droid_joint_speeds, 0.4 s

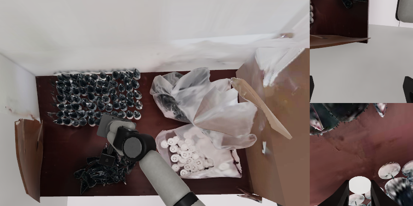R joints -37 7 -50 -64 -74 -28 -56, 524 44 17, 25 13 -96, 25 95 20, 22. L joints -146 92 -126 -142 18 38 -61, 233 206 329, 28 -1 -96, -96 -1 -28, 89. Camera 433 -91 846, 20 2 -98, 2 -100 -2

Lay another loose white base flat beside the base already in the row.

[-0.01, 0.19, -0.05, -0.28, 0.16, 0.04, -0.12, 0.59, 0.00, 0.00, 0.00, 0.00, 0.00, 0.00, 0.00, 0.01]
